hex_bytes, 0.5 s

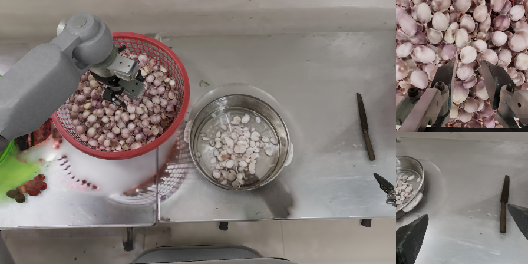R 453 829 191, -33 59 74, 92 3 39, 88. L -194 923 396, 10 99 -4, -42 0 -91, 29. Camera 1040, 0 95 32, 100 0 0

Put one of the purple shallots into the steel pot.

8008008008008008000007EB8128C68037FF801AEF
